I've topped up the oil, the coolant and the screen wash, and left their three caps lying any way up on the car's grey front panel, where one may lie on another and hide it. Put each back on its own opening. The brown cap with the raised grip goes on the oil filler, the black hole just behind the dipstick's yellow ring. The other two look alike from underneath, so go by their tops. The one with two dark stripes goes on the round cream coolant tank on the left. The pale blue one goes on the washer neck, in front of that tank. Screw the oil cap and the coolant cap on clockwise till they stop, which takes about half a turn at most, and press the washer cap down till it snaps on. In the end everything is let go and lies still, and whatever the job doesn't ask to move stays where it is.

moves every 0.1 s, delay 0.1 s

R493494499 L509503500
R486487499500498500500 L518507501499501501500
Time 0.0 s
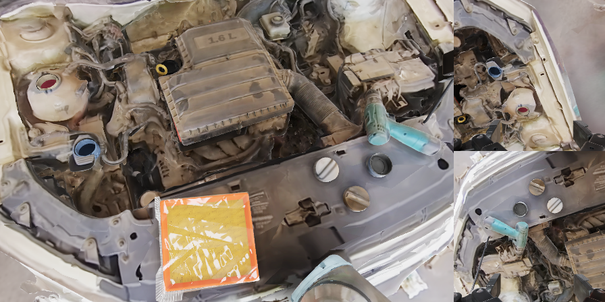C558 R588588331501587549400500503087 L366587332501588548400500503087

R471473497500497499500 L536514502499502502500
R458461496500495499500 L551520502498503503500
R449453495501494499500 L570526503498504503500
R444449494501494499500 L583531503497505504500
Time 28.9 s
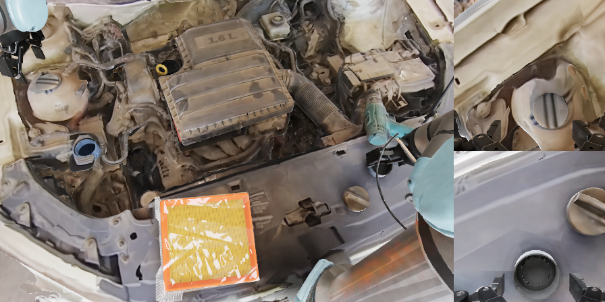C558 R601683347492596526400494494079 L377652399487599499520503598086

R499509502 L499490493
R499505501 L500495497
R499502500 L500498499
hold
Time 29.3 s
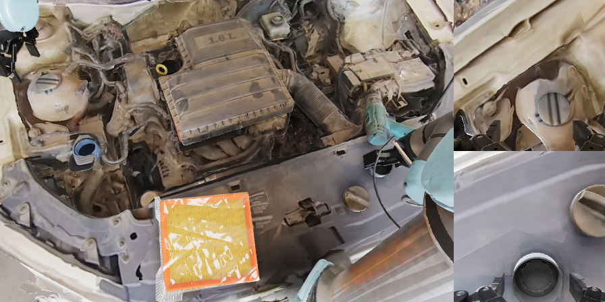C558 R601686348492596526400494493079 L377649397487599501520501598087

hold
R500500500500500500460
R500500500500500500460
R500500500500500500460
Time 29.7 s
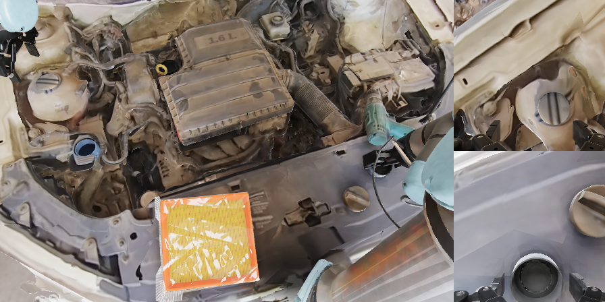C558 R601687348492596526400493493079 L377649397487599502520501598087

hold
R500500500500500500460
R500500500499500500460
R500500500499500500460
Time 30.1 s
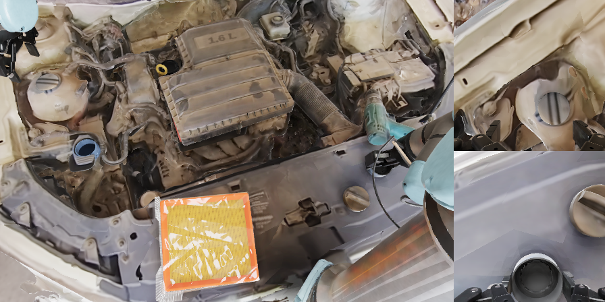C558 R601687348492596526400493493062 L377649397487599502520501598087

R500500500499500500460
hold
hold
hold
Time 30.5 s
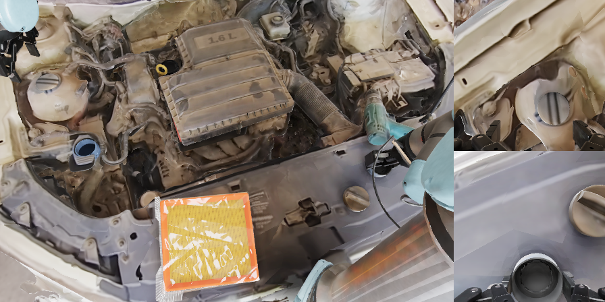C558 R601687348492596526400493494062 L377649397487599502520501598087

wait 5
R501490499 L507496494501494498500
R501481498 L514494489503489495500
R501463497499495504490 L529487478506477489500
R501447497497491508490 L543482470509468484500
R486435495495482517490 L558476459510456478500
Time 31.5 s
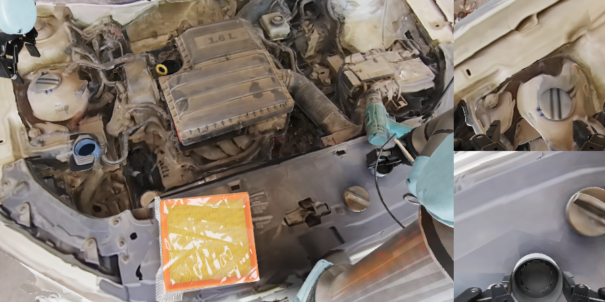C558 R601683347490596525401492492062 L380648394491600503511498599087

R471426493493475524490 L569472451510448473500
R447427489493469531490 L577469445508442468500
R427430486493466536490 L581466442506439465500
R412435484495465539490 L584465440501438462500
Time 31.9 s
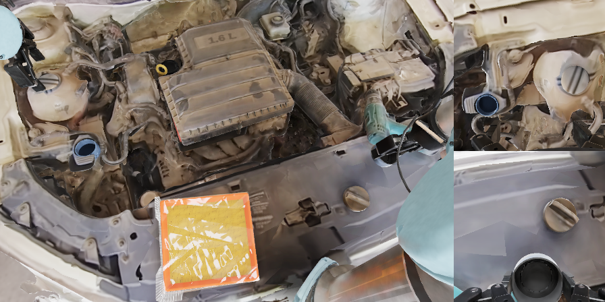C558 R594668346469594515407474475062 L396641384509599511469492595087

R403438482496465541490 L585465439498438460500
R399441482498466542490 L585464438494439457500
R398443482499468543490 L585464437490441455500
R397443482501470544490 L585464437486443453500
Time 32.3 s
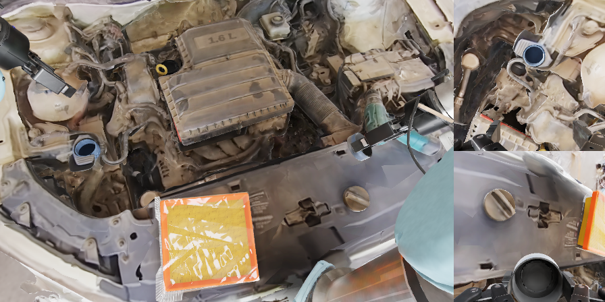C558 R572653342438578498432444452062 L416633369532592523426509566087

R397444482502472546490 L585463436483445451500
R397444482504474547490 L586463435479447449500
R398444483505476548490 L587462434475449447500
R399444483506478549490 L589461433471452444500
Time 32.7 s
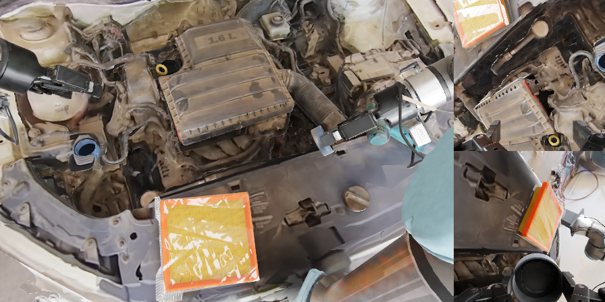C558 R546640337416550480471427439062 L435625355552579532415545527087

R399444483506481550490 L591460431468453442500
R400445484506483550490 L592459429464456439500
R400446484506486551490 L594458428460459437500
R407450486506489548490 L589459430460464438500
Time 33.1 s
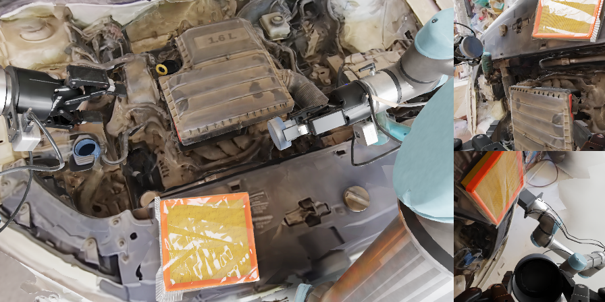C558 R522626333407513465515427433062 L454617342568563539436576488087

R415454487505492544490 L584461433460469440500
R431463490504495536490 L571466442465475448500
R446471493503497528490 L558471451470482456500
R464481496501499519490 L539480466478488469500
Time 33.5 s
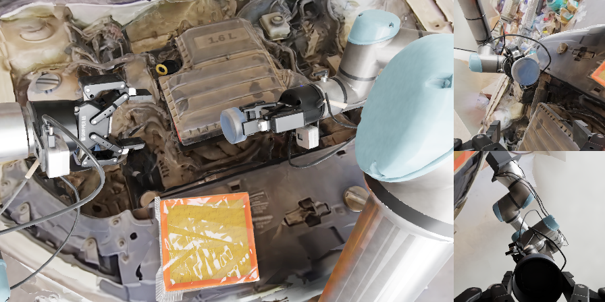C558 R499614329413478456548444433061 L474608327581539544485586451087

R478489498501500511490 L523488479486494481500
R488495499500500506490 L511494489492497490500
R494498500 L505498494496499495500
R497499500 L502499497
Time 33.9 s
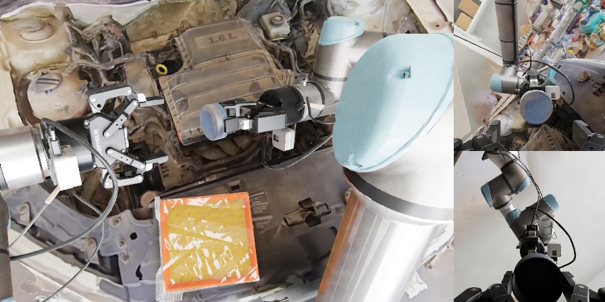C558 R494611329415470456553449433061 L479605322584532544500581441087

hold
hold
hold
hold
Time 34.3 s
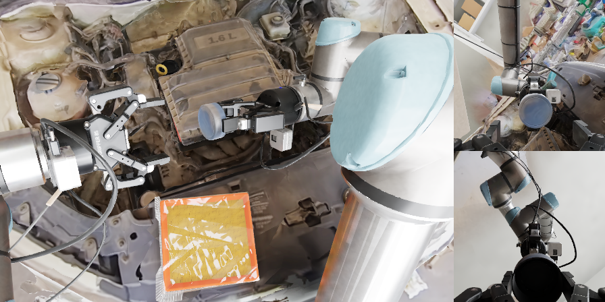C558 R493611329416470456554449433061 L480605322585531543502580440087

hold
L508504505501499500500
L516508509
L528513516502498499495
L539517521502498498495
L540517521502498498494
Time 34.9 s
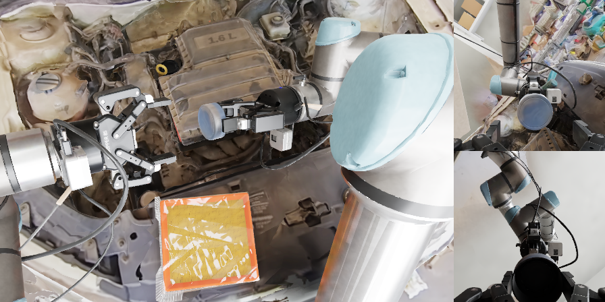C558 R493611329416470456553449433061 L483607323584531544502580441087

L538516520502499498490
L532513517
L528510515
L519507511
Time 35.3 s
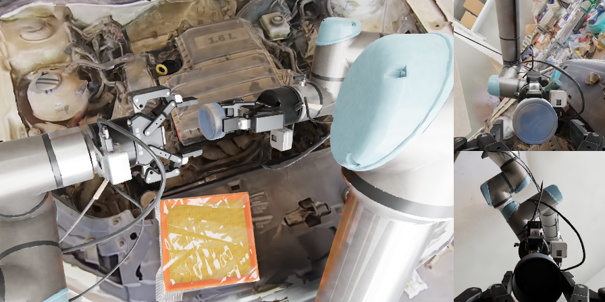C558 R494611329415470456553449433061 L492611328584529546504581442079

L512504508500500500504
L507502505500500500460
L504500503500500500460
L502499501500500500460
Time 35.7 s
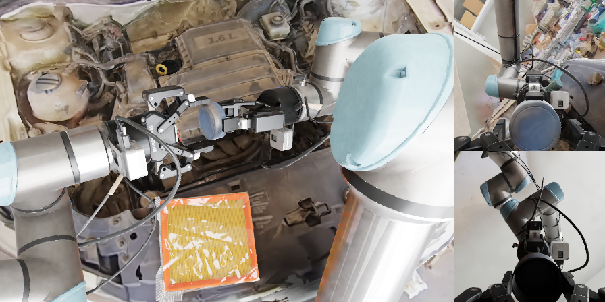C558 R494611329415470456553449432061 L496613330584528546504581442079

L501499501500500500460
L501500500500500500460
L501500500500500500460
L500500500500500500460
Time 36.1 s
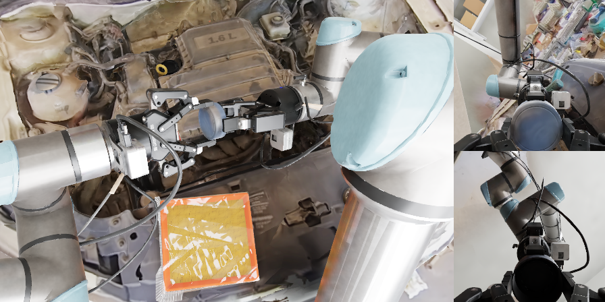C558 R494611329415470456553449432061 L496612330584528546504581442062

L500500500500500500460
hold
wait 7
R500500500500500500518
R500500500500500500518
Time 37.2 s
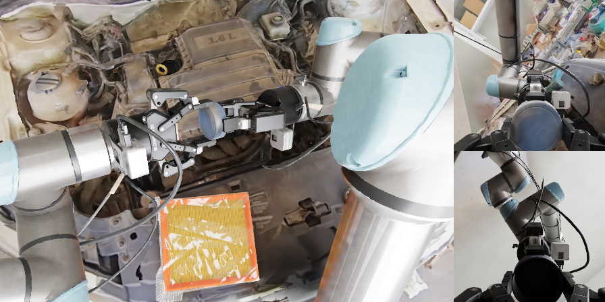C558 R494611329415470456553449432061 L496612330584528546504581442062

R500500500500500500518
R500500500500500500518
R500500500500500500518
R500500500500500500505
